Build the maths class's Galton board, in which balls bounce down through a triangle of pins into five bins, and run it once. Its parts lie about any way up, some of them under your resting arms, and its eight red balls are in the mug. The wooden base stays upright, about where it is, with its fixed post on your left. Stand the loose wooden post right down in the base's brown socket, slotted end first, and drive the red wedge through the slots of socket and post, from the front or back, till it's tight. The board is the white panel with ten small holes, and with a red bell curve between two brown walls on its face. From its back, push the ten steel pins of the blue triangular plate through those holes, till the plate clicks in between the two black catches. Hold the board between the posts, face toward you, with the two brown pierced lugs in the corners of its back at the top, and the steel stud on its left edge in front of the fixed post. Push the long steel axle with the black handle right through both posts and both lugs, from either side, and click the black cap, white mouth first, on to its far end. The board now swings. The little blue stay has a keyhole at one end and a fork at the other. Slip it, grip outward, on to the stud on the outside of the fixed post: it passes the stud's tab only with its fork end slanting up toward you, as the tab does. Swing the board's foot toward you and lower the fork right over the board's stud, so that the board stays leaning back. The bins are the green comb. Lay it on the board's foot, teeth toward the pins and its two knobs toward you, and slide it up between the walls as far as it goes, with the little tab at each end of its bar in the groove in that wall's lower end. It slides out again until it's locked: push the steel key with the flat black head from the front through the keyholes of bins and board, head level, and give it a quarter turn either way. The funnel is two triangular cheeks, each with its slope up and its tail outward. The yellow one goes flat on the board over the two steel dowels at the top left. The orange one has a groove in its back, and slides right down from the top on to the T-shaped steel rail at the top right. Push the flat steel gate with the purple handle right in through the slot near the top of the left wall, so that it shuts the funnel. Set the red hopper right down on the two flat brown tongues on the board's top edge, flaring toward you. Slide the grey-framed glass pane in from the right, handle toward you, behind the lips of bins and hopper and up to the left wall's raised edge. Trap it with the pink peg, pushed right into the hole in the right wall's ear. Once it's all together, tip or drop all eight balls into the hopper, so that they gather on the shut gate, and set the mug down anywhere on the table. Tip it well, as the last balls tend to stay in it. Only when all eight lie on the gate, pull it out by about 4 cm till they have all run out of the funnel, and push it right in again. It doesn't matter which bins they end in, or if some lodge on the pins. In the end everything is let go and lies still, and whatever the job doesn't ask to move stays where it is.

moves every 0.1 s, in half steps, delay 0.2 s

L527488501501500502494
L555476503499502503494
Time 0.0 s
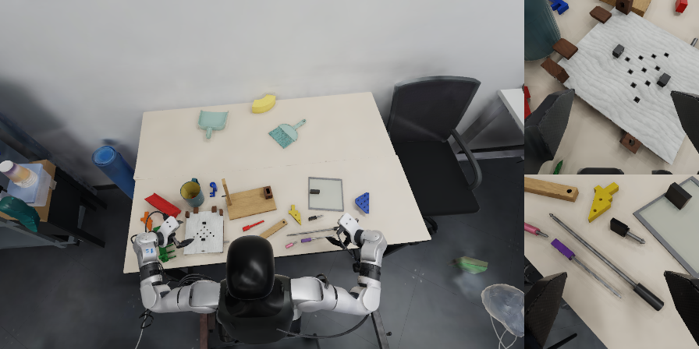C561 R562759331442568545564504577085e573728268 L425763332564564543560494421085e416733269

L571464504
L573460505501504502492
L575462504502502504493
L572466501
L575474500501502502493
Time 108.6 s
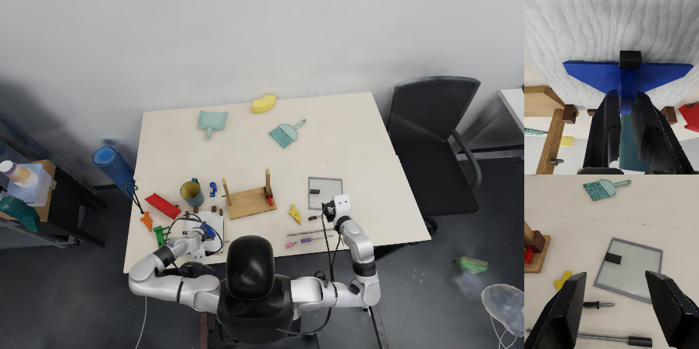C561 R557735349479551583597500525051e573725273 L438770332500587550400503495010e413707279

L502506495
L502506495
L502504495
L502506495e496528491
L502506495e492556484
Le494576478
L502496504e501584484
L499496503e507584488
L496500495e515580490
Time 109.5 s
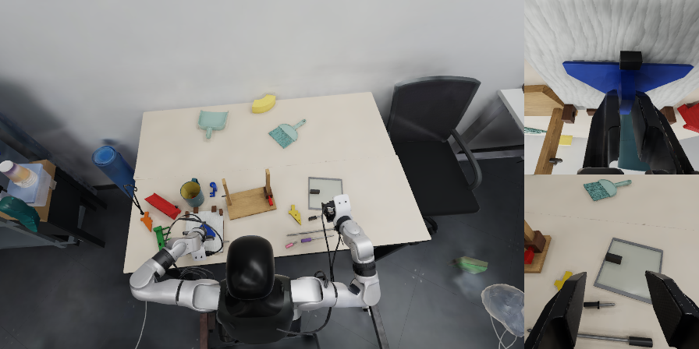C561 R557735349479551583597500525051e573725273 L438770333499586551400503494010e413716276

L507496501e517582494
L497498493495506503491
L497498495497504504491
L500500496
L500500496
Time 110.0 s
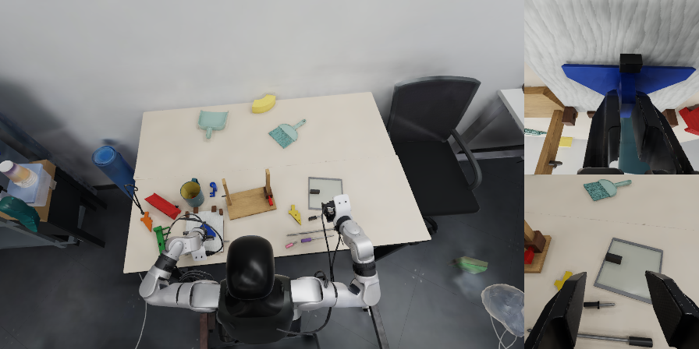C561 R557735349479551583597500525051e573725273 L438771332500587549400503494010e414728275

hold
hold
hold
hold
hold
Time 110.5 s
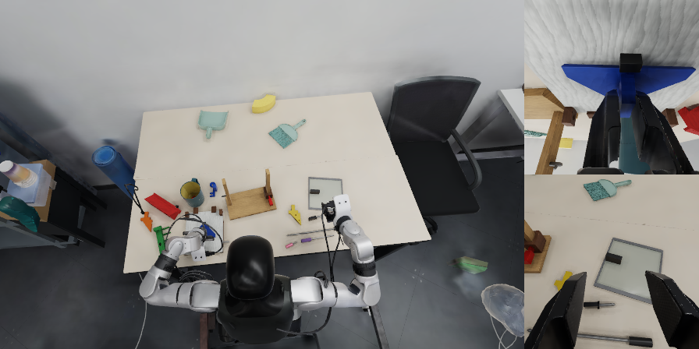C561 R557735349479551583597500525051e573725273 L438771332500587549400503494010e414728275

R482502500500490513500 L501474502
R463504502499482525500 L501450502502500499491
R454506502498478532500 L511426504508498489491
R456506501495478531500 L521410508515496480491
R467506500496482524500 L521424508513496481491
R467504500496482524500 L528424507515496475491
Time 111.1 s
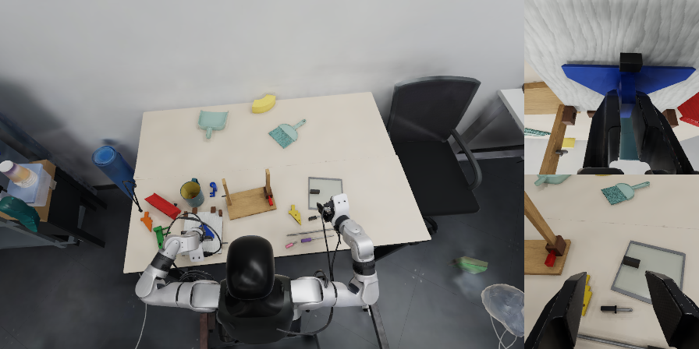C561 R550736349462547580592516535051e573727274 L439762330503588548400505496010e413723274

R462506500497480526500 L532420502516496468491
R468504502498484523500 L529426501515496471491
R467506500498484523494 L531418505517496470491
R464506499497482526494 L532414502518494467491
R470504501497484521500 L529426501515494471491
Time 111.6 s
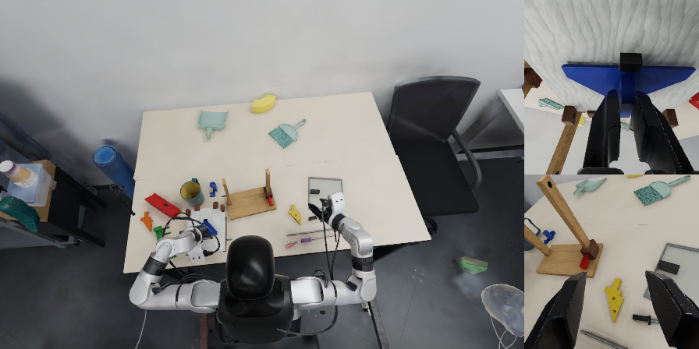C561 R542736349443539572582533546048e572729276 L444749328518583553403524496010e412719271

R467506500496482524500 L532426502517496465491
R458508500496478529500 L537424504520496462491
R452508501496474533500 L542422504521496457491
R452508501494474534500 L543426506521496457491
R451510499494474534500 L542434509523496456491
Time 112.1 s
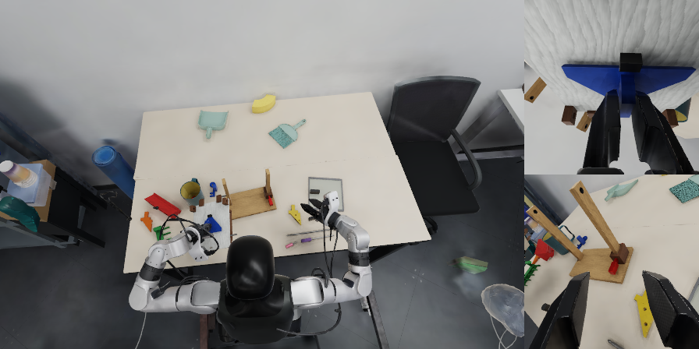C561 R532736350425526561564551557045e569732280 L452735327536570562412547499010e412721269

R450510497494474534500 L541436512526498457491
R450510497496472533494 L541442512527498458491
R451508499496472533494 L539446512527498458491
R451508499496474533495 L536452516528498460491
R450510497494474534500 L536456514528498462491
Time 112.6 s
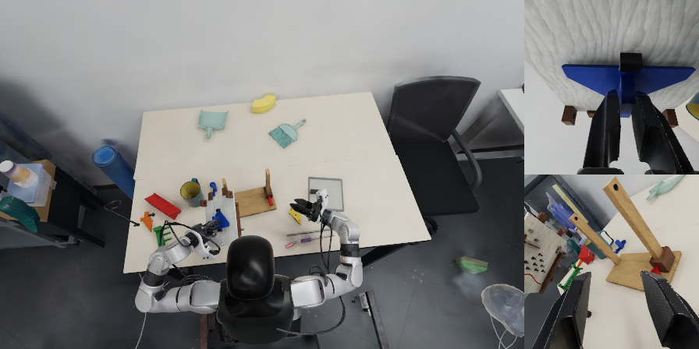C561 R521737350410504544535567565040e564736287 L462723327554545571430570509010e414729268

R450510497496472533500 L536464514529498464491
R450508497496472533500 L536468514529498464491
R452508496496472533500 L536474516529498464491
R451510495496472533500 L536478516530500466491
R467508496497482521500 L537486518533500467491
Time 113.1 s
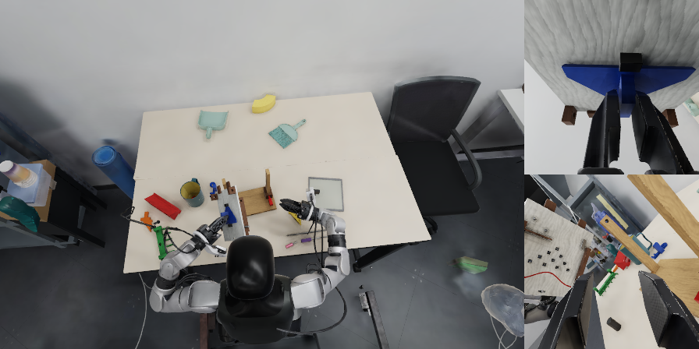C561 R510738350406479526502575566038e557740294 L471717329563514576451584525010e423742269

R485508496499492507500 L537492518534500468491e589568500
R496502495 L540502519535502470491e600564497
R494500496 L539510521534502473491
R494500496 L537518522530502479491
R494498496 L535516519527504483491
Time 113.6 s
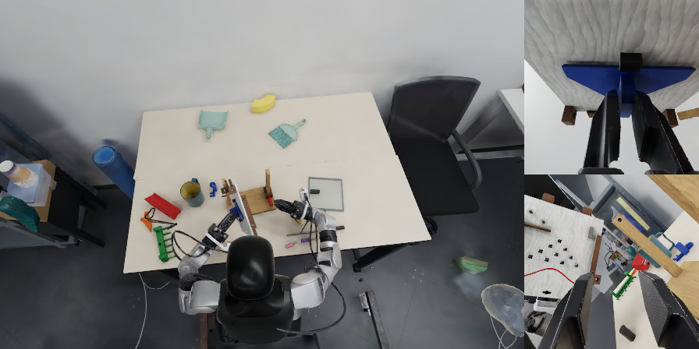C561 R507739350407471521491576565038e553741298 L478717333562479576473585545010e439755268

R494498496 L532512516524504484491
R495496498 L523502507517504490491
R497496499 L520498504515504489491
L519494502516504488491
L520494504515502486491
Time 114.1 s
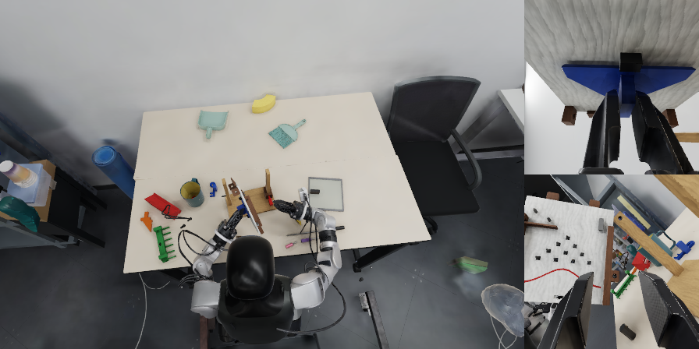C561 R506739349406471520490575565038e553741298 L482721337560464572481581556010e452759266

L518492505518502487491
L520492504518504487491
L520492504515502486491
L515486499513502490491
L512480497512502492491e495500504
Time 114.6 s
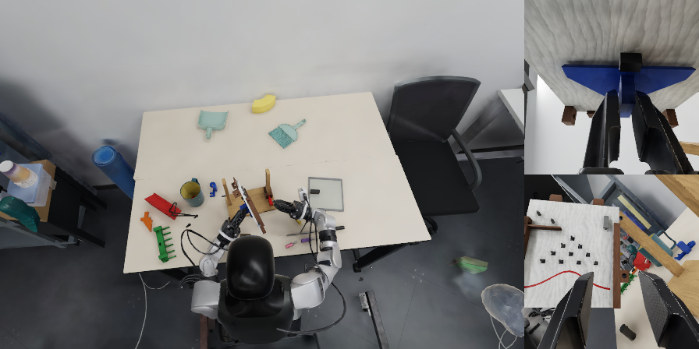C561 R506739349406471519490575565038e553741298 L485724339557455569487578561010e455759266

L510480493509504496491e488500503
L510478493508504494491
L507476492507504492491
L508478494508502494491
L506482495506502495491
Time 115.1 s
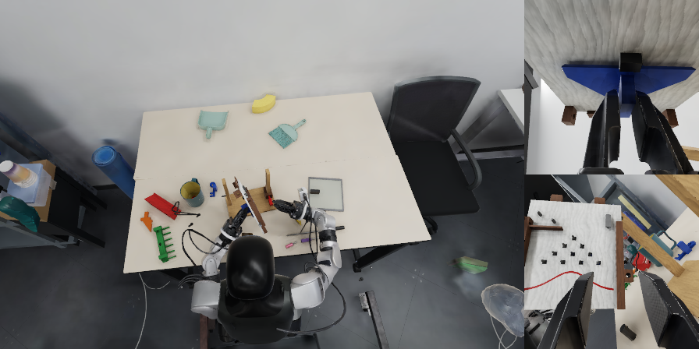C561 R506739349406471519490575565038e553741298 L486724339557454568488577563010e455759266

L505486496505502497491
L503492496
L501494497
hold
hold
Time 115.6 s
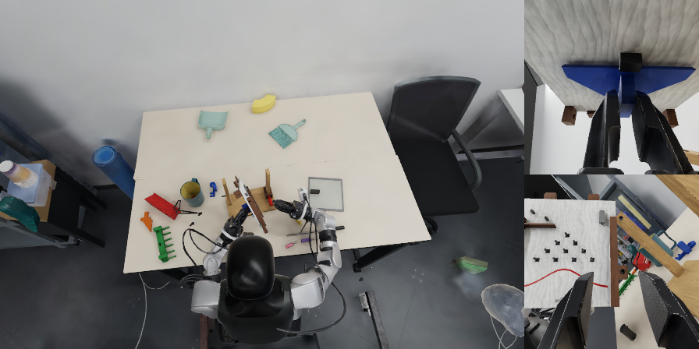C561 R506739349406471519490575565038e552741298 L486722339557451566490575565010e456759266

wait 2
R473494504500498500495
R447488510500498500495
R434484511498498501494
R443484510
R457486507
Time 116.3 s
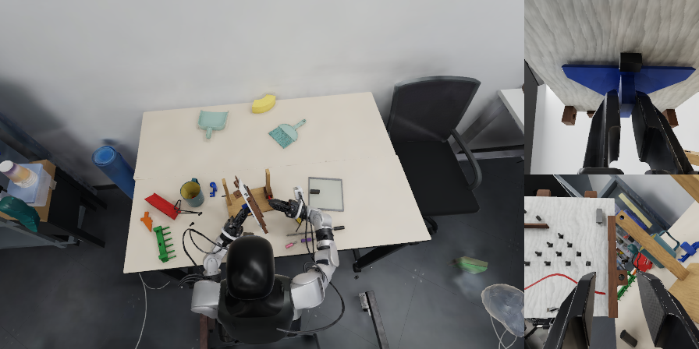C561 R499737350406471518489575565033e550742300 L486722338557450565490575565010e456759266

R466486507
R472486507
R476488505
R480490505
R482490504501500502493
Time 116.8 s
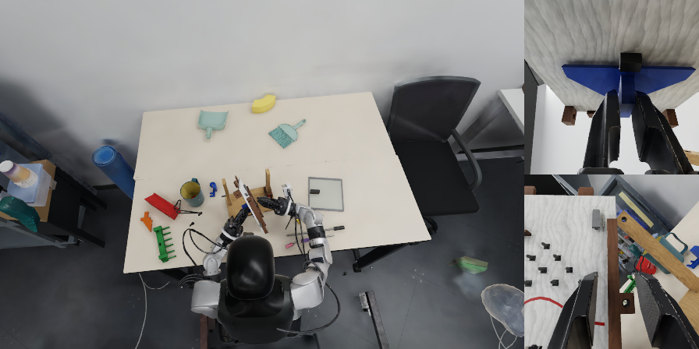C561 R491735351406472518490576565031e546743302 L486722338557450566490575565010e456759266

R484490503501500502493
R484492503
R482492504
R486492502
R492494502498500501476
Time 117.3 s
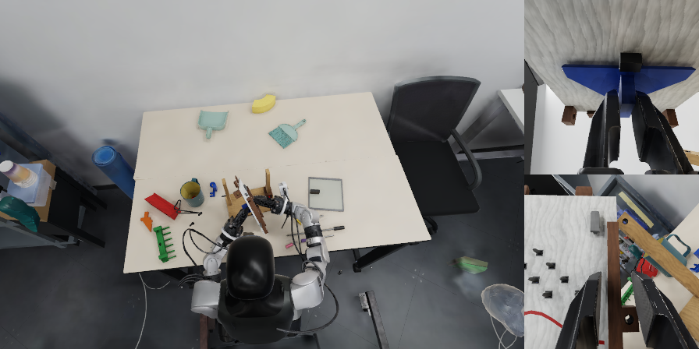C561 R488734352406472518490575565025e544743302 L486722338557450566490575565010e456759266

R496498502498500501476
R497496499499498503489
R498496501499498503490
R498498501501500502490
hold
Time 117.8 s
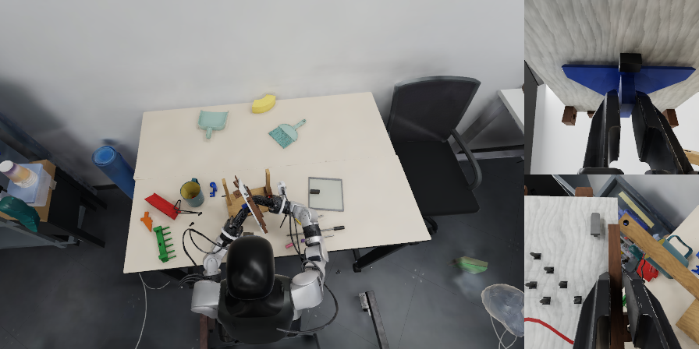C561 R486734352406472517489576565011e543743303 L486722339557450566490575565010e456759266

hold
hold
hold
L502502499500500500515
L502502499500500500515
L503504501498500501511
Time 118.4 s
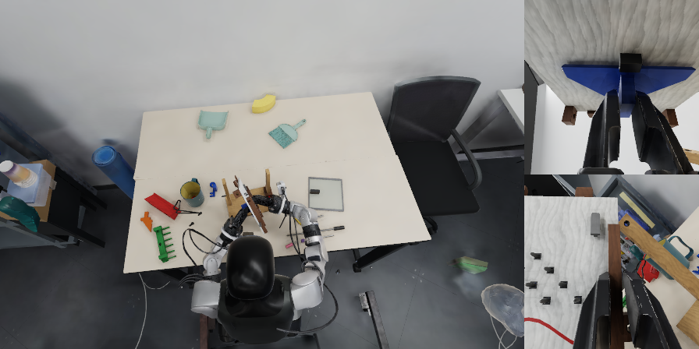C561 R486734353406471518489575565011e543742303 L486721338557450565490575566012e456759266

L500508504
L500508504
L501506502
L491512491
L482518482
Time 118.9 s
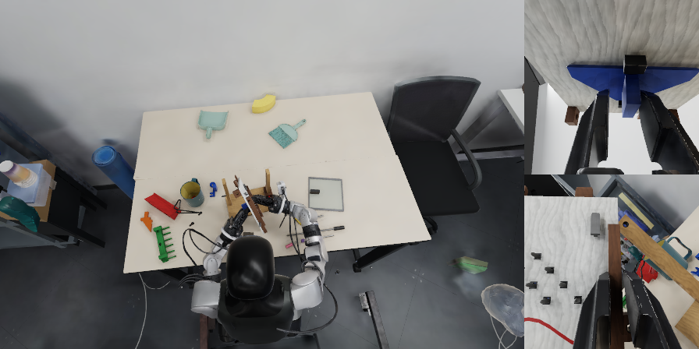C561 R486734353406472518490575565011e543743303 L486721338557450565490575566023e455759265

L476516478
L482502484
L485500487505500497505e474496483
L485500487504500498505e472494482
L483502488
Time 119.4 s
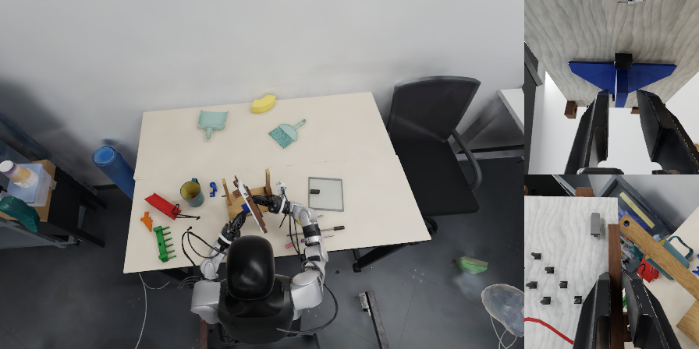C561 R486734353406472518489575565011e543743303 L484725335558451565490575565025e453759261

L484502490502498495500
L484502490
L484502490
L487504491e476492487
L488500497e478494491
